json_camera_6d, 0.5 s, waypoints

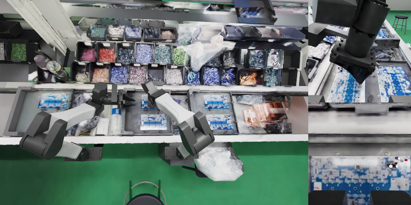R -4 22 863, -6 -2 100, 100 1 6, 3. L -121 3 796, 96 3 29, 6 95 -31, 24. Camera 956, 6 -31 -95
{"right": {"position": [-0.004, 0.022, 0.863], "rotation": [0.007, -1.000, -0.021, 0.998, 0.005, 0.058], "gripper": 0.003}, "left": {"position": [-0.121, 0.003, 0.796], "rotation": [0.282, -0.317, -0.906, 0.064, 0.948, -0.311], "gripper": 0.024}}

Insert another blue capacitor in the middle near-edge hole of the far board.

{"right": {"position": [-0.004, 0.022, 0.863], "rotation": [0.007, -1.000, -0.021, 0.998, 0.005, 0.058], "gripper": 0.000}, "left": {"position": [-0.119, -0.005, 0.793], "rotation": [0.285, -0.325, -0.902, 0.079, 0.946, -0.315], "gripper": 0.018}}
